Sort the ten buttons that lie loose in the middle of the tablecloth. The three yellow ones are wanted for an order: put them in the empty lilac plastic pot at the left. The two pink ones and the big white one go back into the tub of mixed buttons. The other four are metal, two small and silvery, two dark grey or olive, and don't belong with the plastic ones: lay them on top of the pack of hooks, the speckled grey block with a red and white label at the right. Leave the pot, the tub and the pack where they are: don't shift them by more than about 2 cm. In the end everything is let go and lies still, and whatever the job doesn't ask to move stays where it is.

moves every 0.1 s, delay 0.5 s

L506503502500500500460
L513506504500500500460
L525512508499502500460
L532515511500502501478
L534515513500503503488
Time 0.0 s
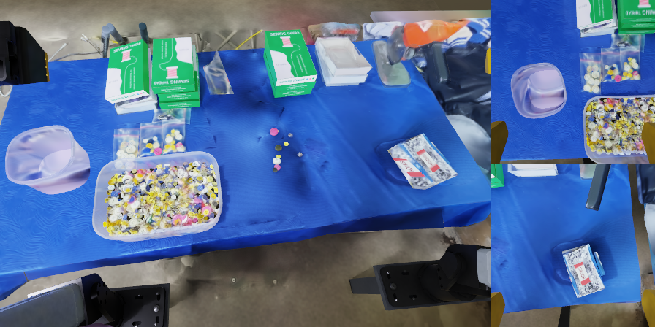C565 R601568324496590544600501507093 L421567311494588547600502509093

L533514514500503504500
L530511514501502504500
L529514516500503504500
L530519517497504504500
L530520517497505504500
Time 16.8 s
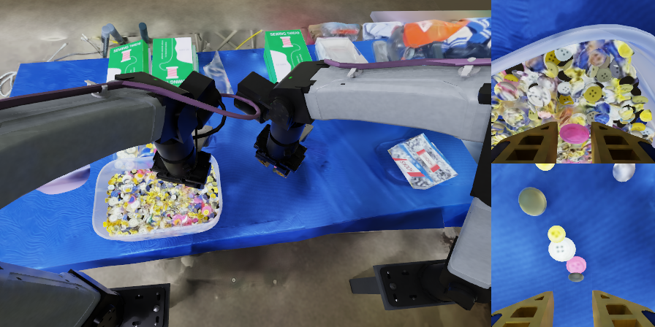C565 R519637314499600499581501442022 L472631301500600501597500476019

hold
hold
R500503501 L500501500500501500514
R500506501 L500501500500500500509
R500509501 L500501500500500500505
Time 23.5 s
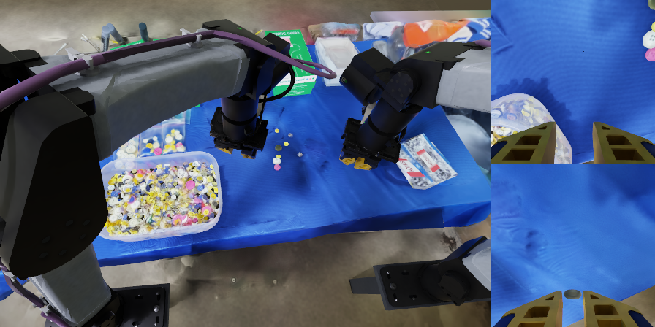C565 R563625312499600497592500461010 L500622316502600502596499471022

R542487494503485501491 L523504502497503502500
R540488494502486500491 L522504501497502502500
R541489495502486500491 L522506500497502502500
R540490495502487500491 L520507499497502502500
R538491494503488500491 L520508498497502502500
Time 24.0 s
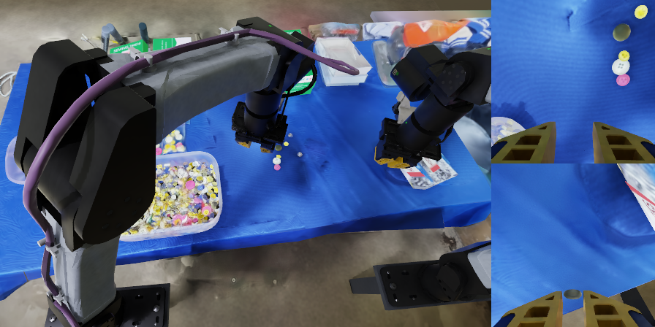C565 R580624311498600497595501470010 L509624320502600503595499469022

R526490495503489500491 L514505496497502502500
R520493496503490500491 L511508494497501502500
R517495497503491499491 L510509494498501502500
R518497498504494499491 L511510495498501502500
R516497500504495499491 L512510496
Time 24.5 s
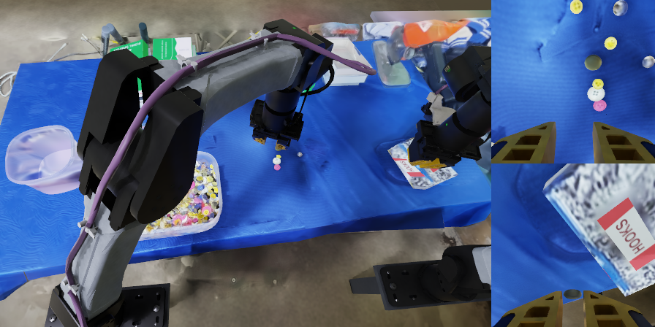C565 R598624311497600496597502476010 L517628325502600503594499467022

R514496503505495499491 L511508497
R510495505505495499491 L509504497
R507498504505496499491 L509503497
R505500504504497499491 L509504498
R504503503504498499491 L509506498
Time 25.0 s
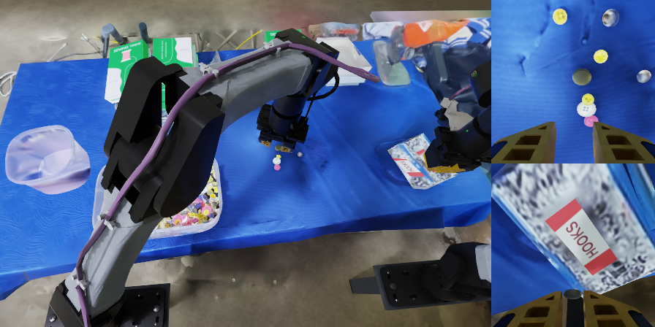C565 R604625308496600495598502482010 L520633325500600501594500467022

R504503505504498498491 L509509498
R504501505504498498491 L508509497
R504498506504498499491 L507508496
R504497505504498499491 L506507495
R503496504503498499491 L505506494
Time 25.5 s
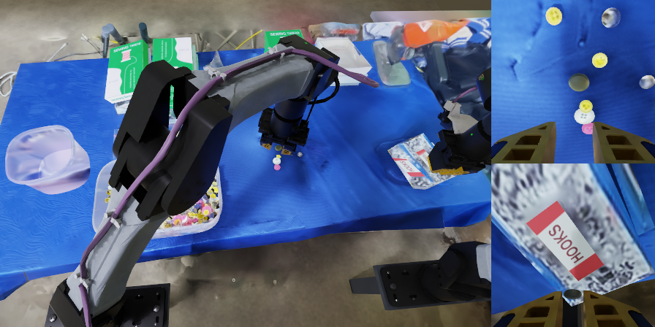C565 R606627308497600496599503484010 L520635325500600500594500467022

R504496504503498499491 L505506494
R504496504503498499491 L505506494
R503496504503499499491 L504506495
R502496503 L503504497
R501496503
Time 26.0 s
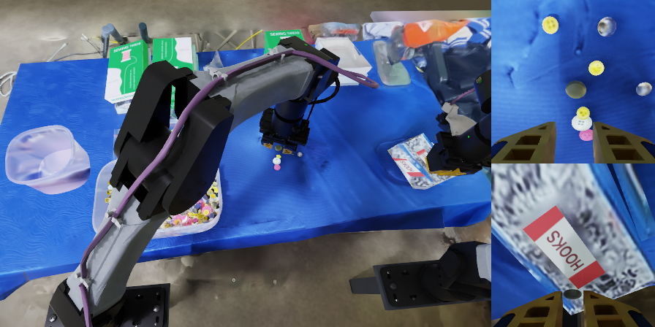C565 R606628308497600497599503484010 L521636325501600501594500467022

R501496502
R501496502
R501496502
R500497502
R500498501
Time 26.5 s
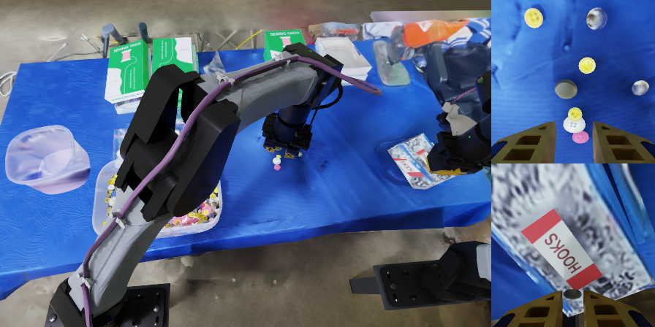C565 R607628309497600498599503486010 L522637324500600500594500466022

hold
hold
hold
hold
R500499501500500500514 L500500501
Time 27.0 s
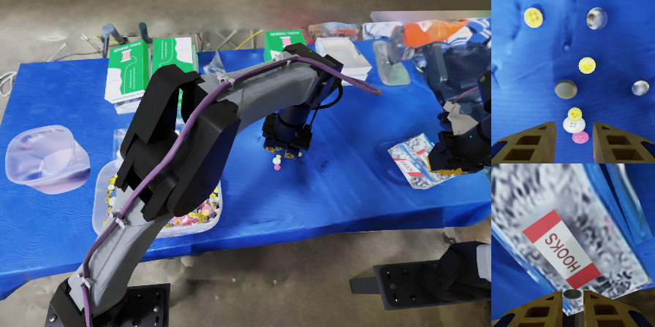C565 R607628309497600499599503486010 L522637324500600500594500466022

R500499501500500500506 L501502502
L501505502
L501508502
L501506502
L500505502
L499506500
L498508499
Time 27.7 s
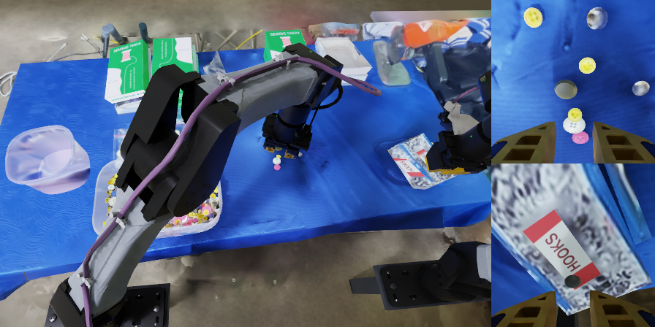C565 R607627309497600499599503486016 L522638324499600500594500466022

L498509499
L498508499
L498507499
L498507499
L498507499
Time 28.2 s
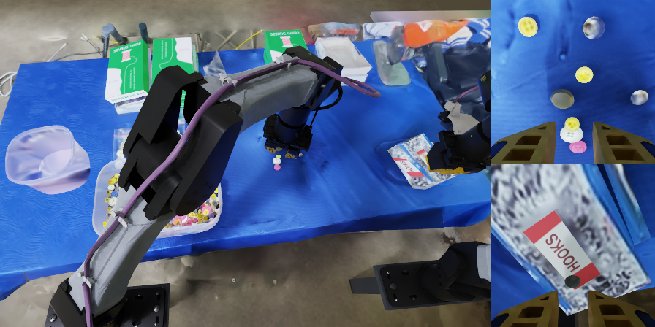C565 R607627309497600499599503486016 L523639325501600501594500466022

L498508499
L497508498
L497506498
L497505499
L498504499
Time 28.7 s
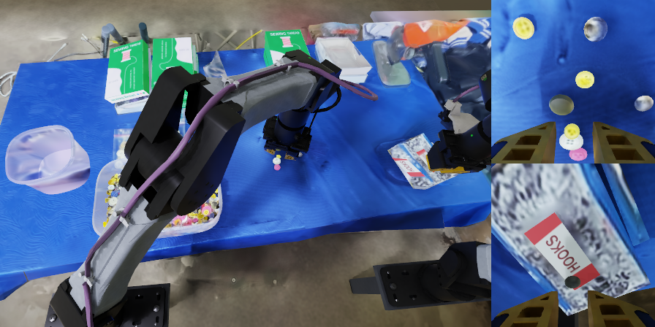C565 R607627309497600500599503486016 L523641325501600501594500466022

L498504499
L498504499
L498504499
L498504499
L498504499
L497504498
L497504498
L497504498
L497504498
L497504498
L498502499499500501484
L499501499499500501484
L499501499499500501493
L499500499
hold
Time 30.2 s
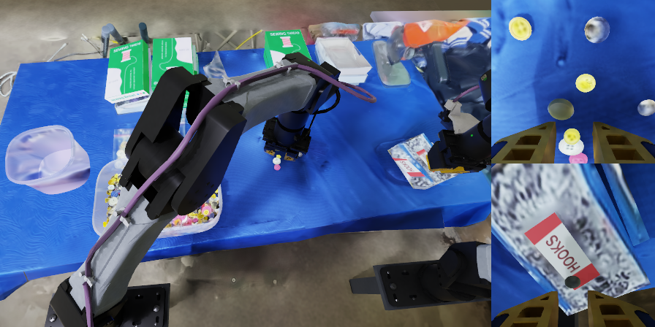C565 R607627309497600500599503486016 L523642325501600501594500466022

hold
R500501500500500500506 L499493499
R500501500500500500506 L499485500
R499494500500498500500 L499471499
R498487500 L498456499
R488484503500494500500 L488448498
R479485504500490500500 L477446495
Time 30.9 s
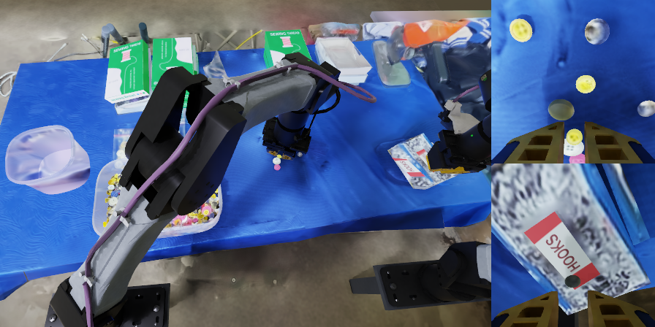C565 R607627309497600499599503486018 L523642325501600501594500466010

R474488502499489500500 L471449491499501501490
R469492502499488500500 L462444494
R465494504500487500500 L457444495503502497490
R464496505500488500500 L457449495503502497490
R464498507500488500500 L457457496504503497490
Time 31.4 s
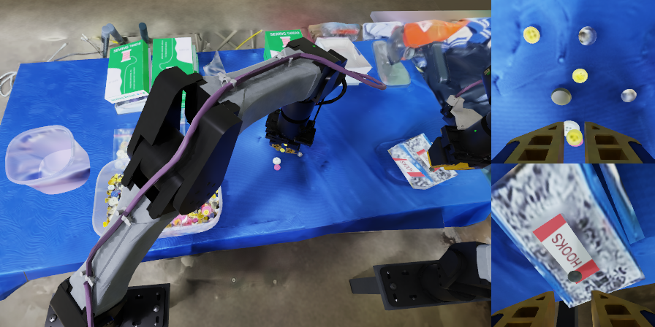C565 R604624311497600499600503490021 L523636325499600500594501466010

R465500507499489500500 L458464497505503497490
R467502507499489500500 L460468497505504496490
R466503507499489499500 L461469502507504495490
R466503507499488500500 L461469504508504494490
R467503508500489500500 L463471504508504495490
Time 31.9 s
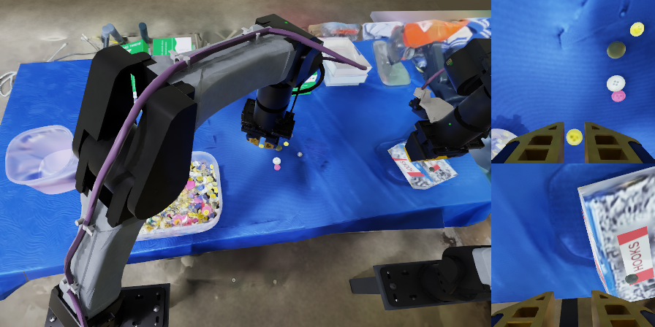C565 R590621313498600500599502513021 L507625323498600498595502468010

R467503508500488500500 L462472503508504495490
R466503509500488500500 L462473503509505495490
R466504509500487500500 L463475502508505495490
R466505509500487500500 L462474503509505496490
R465505508500486500500 L461475503509505496490
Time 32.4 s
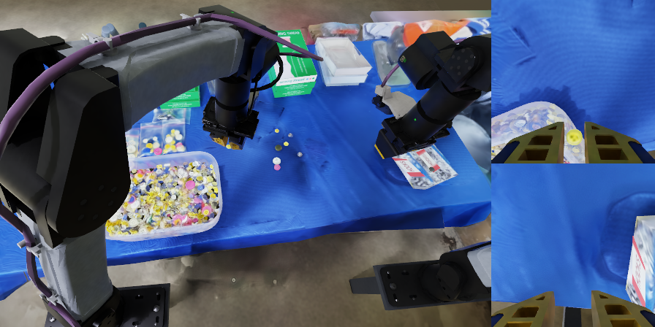C565 R575621316498600498595503532021 L489623320497600496595502469010

R466505509501485500500 L462476501509505496490
R464507509501484500500 L461476501509505496490
R464509509500483500500 L461476501509505497490
R465509510500484500500 L463477501508505497490
R464514510500483500500 L462478501508505497490
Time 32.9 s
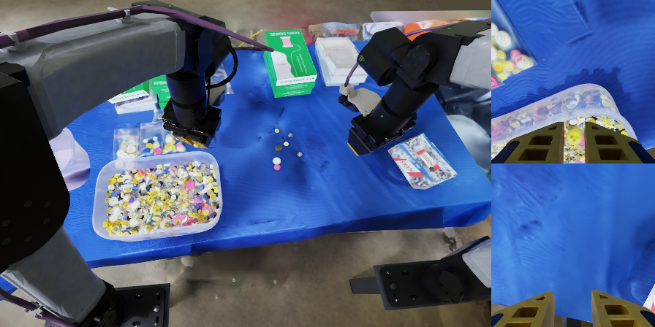C565 R561622319499600497588503548021 L473621319499600498595500469010

R464517509500483500500 L461479500508506497490
R465519508501483500500 L462479499508506497490
R471524508501485500500 L462478499508506497490
R477527508502487501500 L462478499508506497490
R482528509502488501500 L464479498508506498490
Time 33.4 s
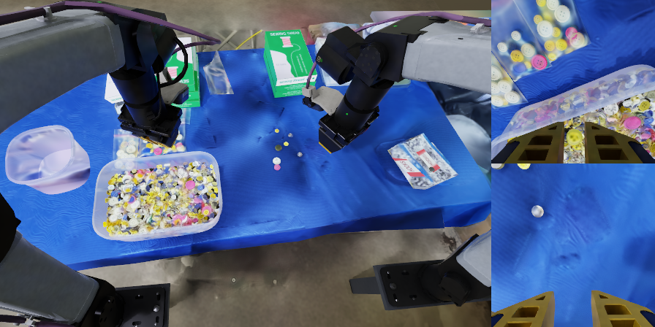C565 R547624322499600497576503565021 L455619318500600500595500470010

R487525508502492502500 L464480497508507497490
R491522506502494502500 L464480497508507497490
R494519504502496502500 L465480497508507497490
R496518502501497501500 L465480497508507498490
R499518499 L465479498508507498490
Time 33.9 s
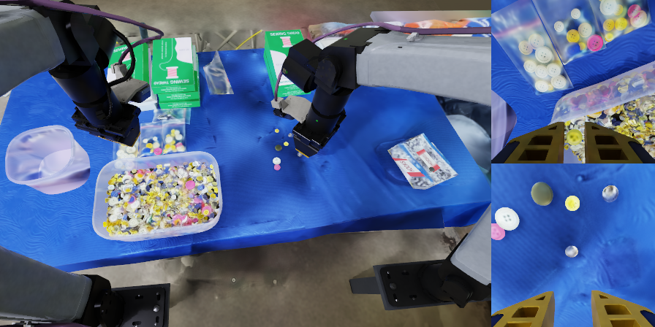C565 R537632323501600495564503577021 L437617317500600501596500471010

R500517498 L466479500508507498490
R500516497 L465484502508506498490
R501516497 L465490503508506498490
R501516496 L467496504507506498490
R501516496 L472507506507506499490
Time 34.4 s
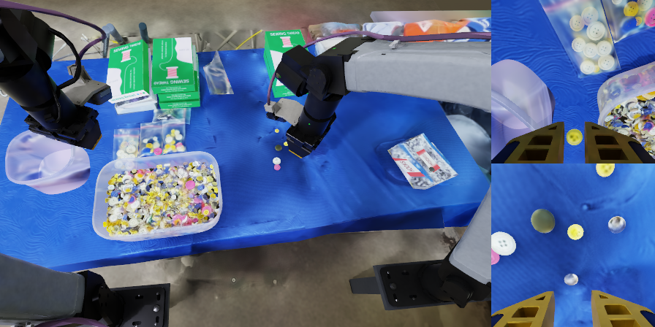C565 R535636326499600498561503579021 L420617315501600502595499470010

R501516496 L476514509508507499490
R501516497 L481518509508506499490
R501515496 L488513508506505499490
R501514496 L493511509506504499490
R501514496 L497508510507504500490
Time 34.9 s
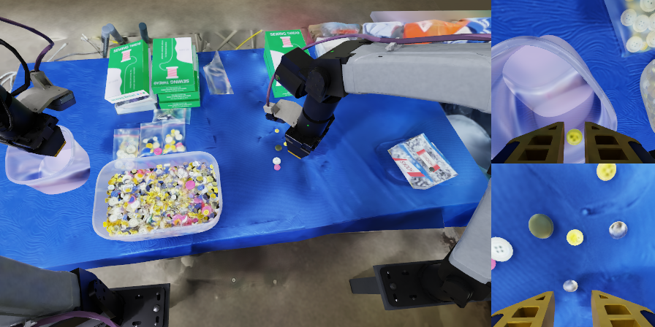C565 R535637326499600498561502579021 L405619312502600503595499470010

R502515496 L498510508507503499490
R501512496 L498509507506503499490
R500507498 L497506508506502499490
R498503500 L498501508506502499490
R499503500 L499500507506502499490
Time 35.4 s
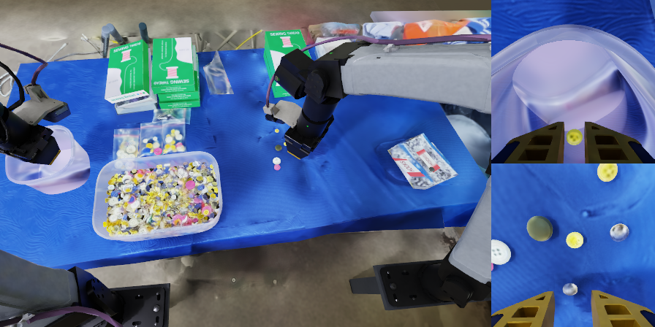C565 R535638326499600498561502579021 L400627313502600505594499467010

R499503499 L499500507505502499490
R500503499 L500502506505502499490
R500503499 L500502506505502499490
R501503499 L500500505505502499490
R501502500 L500497506505502499490
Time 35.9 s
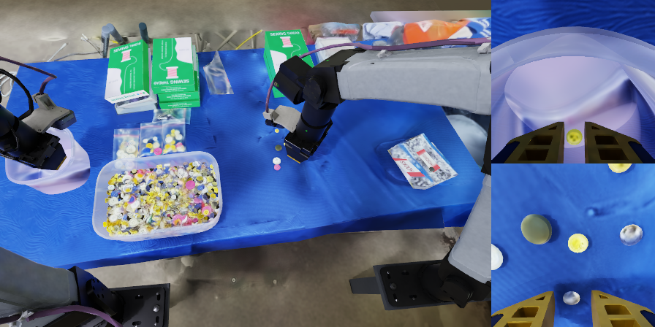C565 R535641325499600497560503580021 L399633313502600506594500467010

R501502500 L500494507505502499490
R501502499 L500493506504502498490
R501502499 L500493505504502498490
R501502500 L500493505504502498490
R501502499 L500493505504502499490
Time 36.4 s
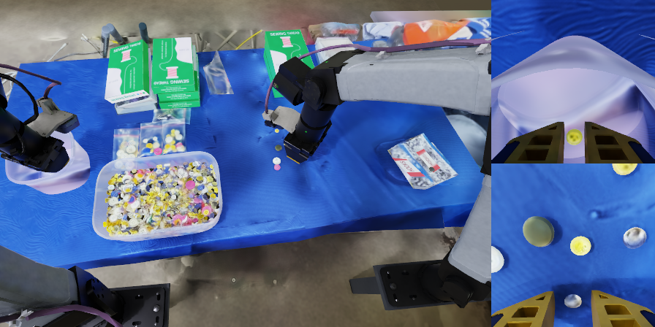C565 R535641325499600497560503580021 L399636313502600506594500467010

R501502499 L500493505503501500490
R501502499 L500493505503501500490
R501502499 L499493504
R501502499 L498493504
R501502499 L498493503
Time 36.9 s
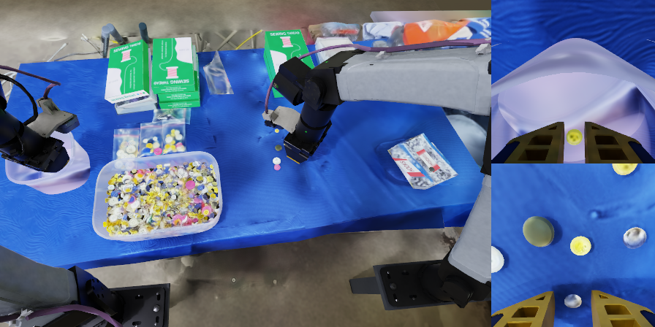C565 R535641325499600497560503580021 L400636313504600507594499466010

R501502499 L498494503
R501502499 L498495501
R501502499 L499496501
R501502499 L499497500
R501502499
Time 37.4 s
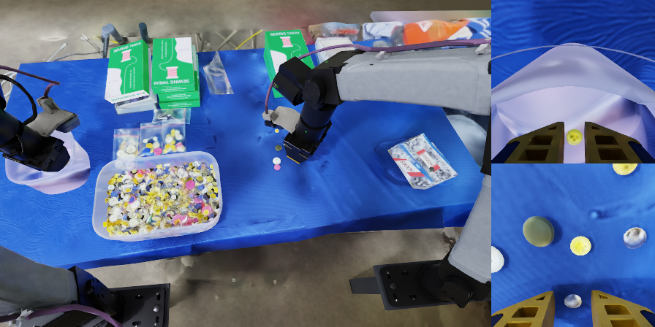C565 R535641325499600497560503580021 L400635314505600509593499464010

R501502499
R501502499
R501502499
R501502499500500499485 L500500499499500500520
R500501500500500499485 L500500500499500500520
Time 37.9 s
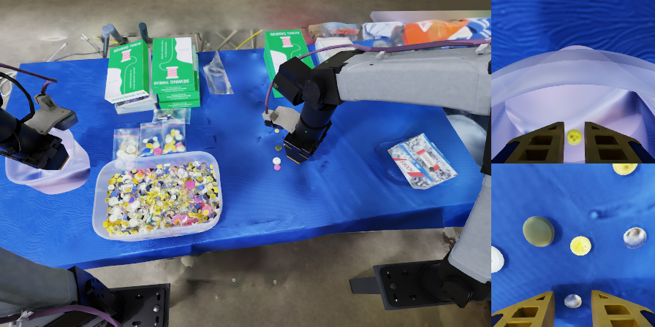C565 R535641325499600497560503580021 L400634314504599510594500465010

R500501499499500500494 L500500500499500500516
L501501498
L501502497
L501502497
L501502497
L501502497
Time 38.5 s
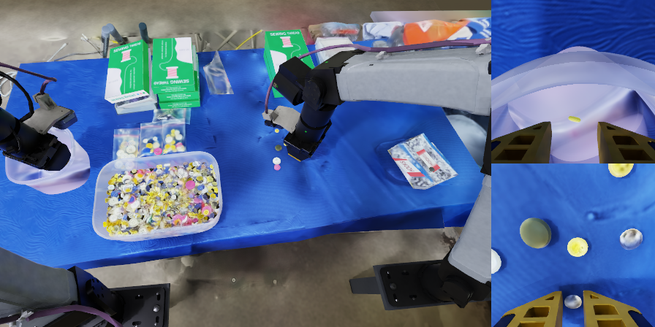C565 R535641326500600498560502580010 L399634315503599511594501465029

L501502497
L501502498
L501502498
L501502499
L500502499
hold
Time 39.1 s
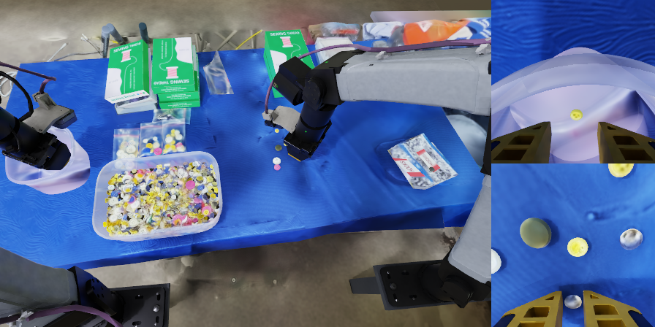C565 R535641326500600498560502580010 L399634315504599511594500465029

L500502499
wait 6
R500493499 L501494500500500500493
R500486499 L501487500500500500493
R501473499499502500491 L502472500
R501460499 L503459502
R506456500501504501491 L511451503502502501500
R513455500502505502491 L520448502
R517457498502505502491 L526453501501503500500
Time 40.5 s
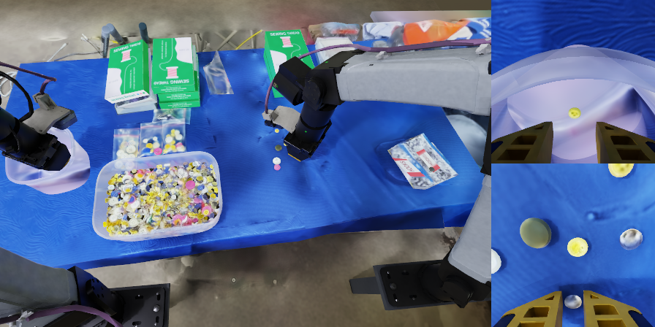C565 R535641325500600498560502580010 L400633314504600509594499465023

R522457499504506503491 L535463501
R526460498504506503491 L540472501500501500500
R528466496503506502491 L542477501500501500500
R528470496503505502491 L543482503501501500500
R529472496503505502491 L542487504502500500500
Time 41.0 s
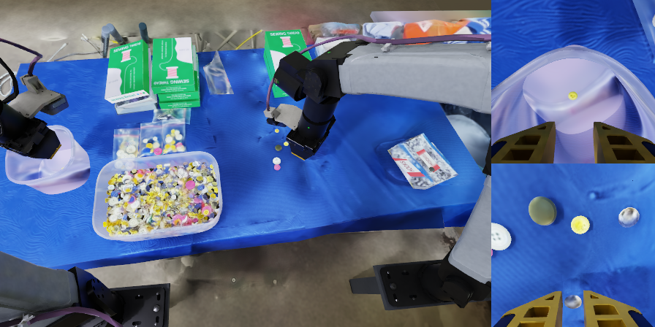C565 R538635324503600494561503580010 L403619316504599510592500462023

R528473496503505502491 L541490505
R528473497504505503491 L542493505503499501500
R528474496504504503491 L543495504502500501500
R528475496504504503491 L541497503
R527476497505504503491 L541498504503500500500
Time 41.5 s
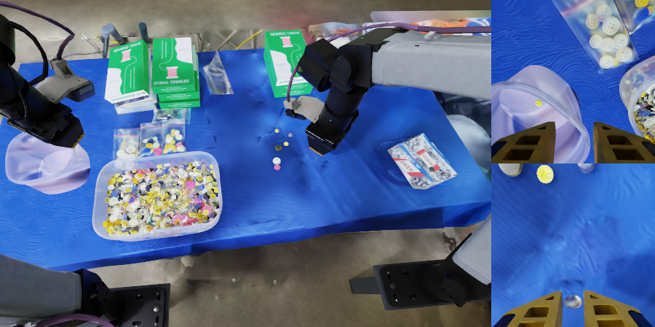C565 R547630323502600494566503575010 L419614318506600507590498455023

R527477496505505502491 L541499505503500500500
R526478496505504502491 L540500506503500500500
R527478497505505502491 L541500508503500500500
R528479498505505502491 L541501511504500500500
R528480497505504502491 L540502513504500500500
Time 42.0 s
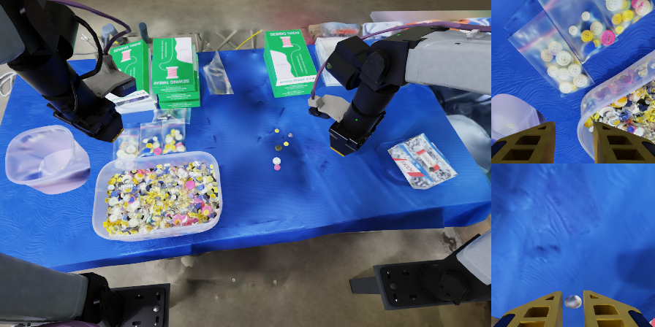C565 R559628321502600494571503570010 L437613320506600506587498450023

R528480497505504502491 L542502517504500500500
R528480496505504502491 L543501519505500499500
R526480497505504502491 L543500520506500499500
R527481496505504501491 L544500519505500499500
R527481495505503501491 L545501519505500499500
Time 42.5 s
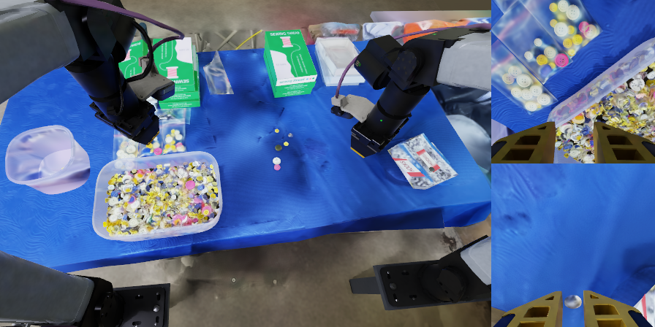C565 R569627320501600493576504565010 L454614319506600504583498445023

R527482495504503501491 L544501518505501499500
R527482495504503501491 L544502516504501499500
R528482494504503501491 L545502516504501499500
R527483493504503501491 L544502515504501499500
R527483493505503500491 L545502512503501499500
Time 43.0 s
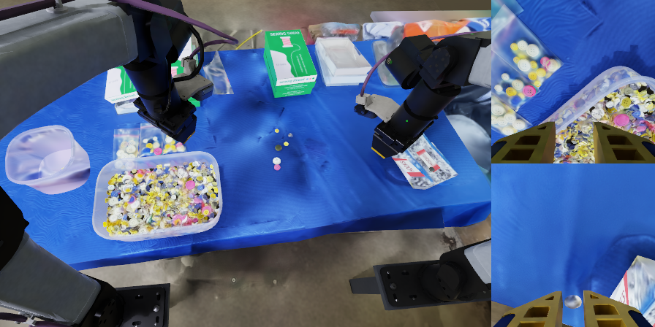C565 R579626319500600494580504561010 L469615322505600504581498441023

R526483493505502500491 L545502511503501499500
R526484493504502500491 L543502510
R527484494504502500491 L543504508501500500500
R528485494504501500491 L543506507501500500500
R526486493504501500491 L541507506501501500500
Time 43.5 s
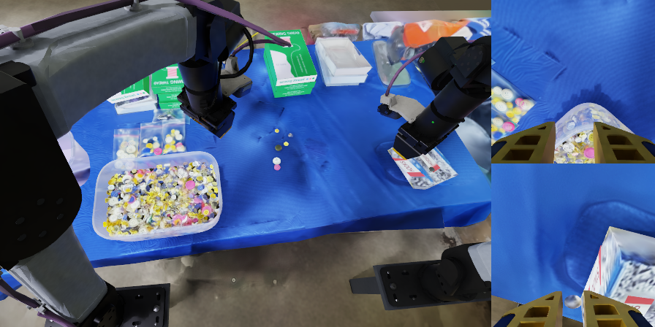C565 R591625318499600494583504555010 L488616326506600506577499436023

R524489493504500500491 L540511505
R523493494505499499491 L541513505500501500500
R521494496505499499491 L539515506
R515496500506499499491 L537522504
R509497505507499499491 L534527503500500501500
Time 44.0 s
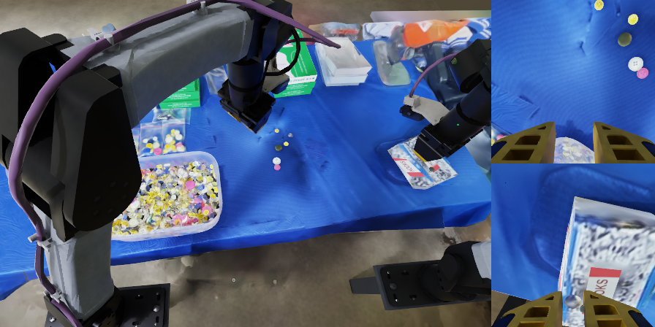C565 R602625316498600494586505551010 L506618330508599509574499433023

R505499506507499498491 L531529503
R504496506507500498491 L524531503500499501500
R504493506506500499491 L517530503
R504491506506501499491 L512526503501498501500
R503491506506501499491 L512520505
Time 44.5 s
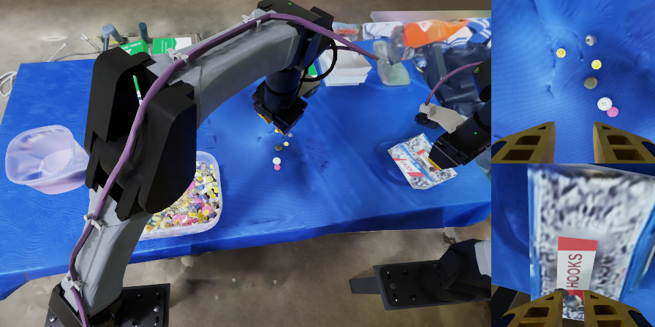C565 R608628313497600492586507551010 L521624333509599508572499430023

R503491506506501499491 L511520505
R504490506506501499491 L512518506503499498500
R503491506506501499491 L511518506503499498500
R502491504505501499491 L509517504
R500493502503500499491 L507518502
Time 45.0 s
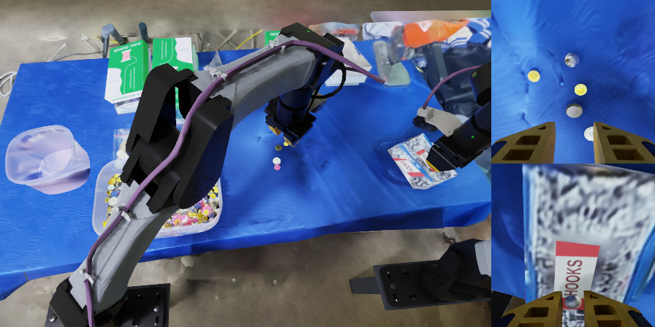C565 R608630313497600493585506552010 L525634332505600504572499430023

R499496500 L507518502
L507517502
L507516502
L507516502
L506516501
